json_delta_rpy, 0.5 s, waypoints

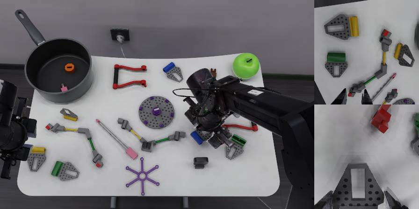R 305 -156 42, 0 0 -100, -79 -62 0, 51. L 242 272 154, 21 -4 -98, 97 -14 21, 15. Camera 19 -13 841, 42 -2 -91, 0 -100 2

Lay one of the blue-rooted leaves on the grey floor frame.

{"right": {"position": {"x": 13.1, "y": 13.2, "z": 19.9}, "rotation": {"roll": 0.5, "pitch": -0.7, "yaw": 23.8}, "grip": 0.12}, "left": {"position": {"x": 0.0, "y": 0.4, "z": 0.3}, "rotation": {"roll": 0.1, "pitch": 0.0, "yaw": -0.5}, "grip": 0.19}}
